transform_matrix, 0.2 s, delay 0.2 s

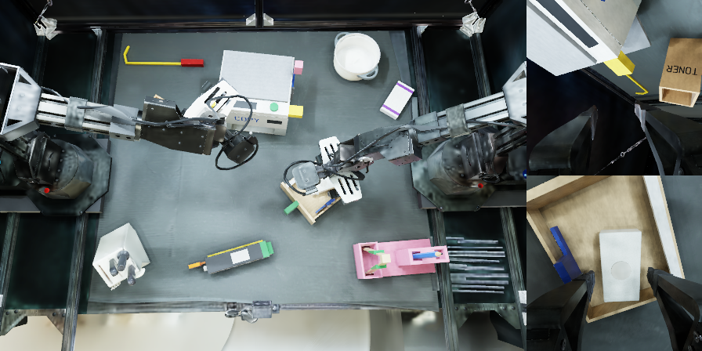R -24 -162 25, -6 20 -98, 95 31 0, 51. L 122 121 186, 64 14 -75, -61 69 -39, 37. Camera -236 -4 906, 25 0 -97, -1 -100 0
right matrix: -0.307 0.950 -0.063 -0.024 0.929 0.313 0.200 -0.162 0.210 0.002 -0.978 0.025; gripper: 0.051
left matrix: -0.468 -0.607 0.642 0.122 -0.708 0.692 0.138 0.121 -0.529 -0.390 -0.754 0.186; gripper: 0.037

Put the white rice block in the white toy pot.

right matrix: -0.307 0.950 -0.063 -0.024 0.930 0.313 0.194 -0.163 0.205 0.001 -0.979 0.023; gripper: 0.050
left matrix: -0.389 -0.766 0.511 0.169 -0.808 0.550 0.210 0.131 -0.442 -0.332 -0.833 0.195; gripper: 0.038
